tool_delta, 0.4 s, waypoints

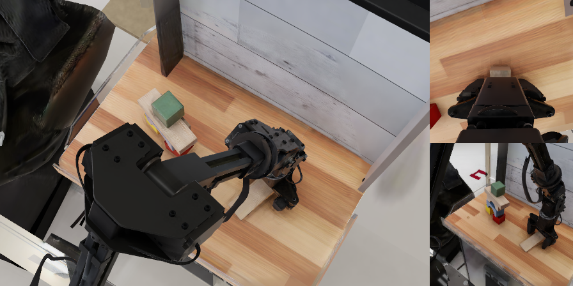R 71 789 213, 0 100 1, 65 0 -76, 55. Camera 805, 0 94 33, 100 0 0

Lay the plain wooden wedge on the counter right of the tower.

R500499458500500500501
